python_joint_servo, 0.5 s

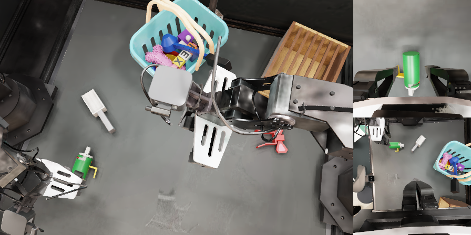R joints 0 -1 5 -1 57 0, 7 -8 250, 0 50 -86, 100 0 0, 0. L joints -32 -6 42 1 55 62, -138 238 67, 0 0 -100, 8 100 0, 59. Camera -115 -29 700, 28 8 -96, 24 -97 -1
right.servo_j([-0.004, -0.021, 0.083, -0.020, 0.991, 0.002])
right.gripper.move(0.000)
left.servo_j([-0.557, -0.098, 0.740, 0.024, 0.954, 1.080])
left.gripper.move(0.059)

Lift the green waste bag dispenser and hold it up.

left.servo_j([-0.555, 0.000, 0.793, 0.024, 0.801, 1.077])
left.gripper.move(0.060)
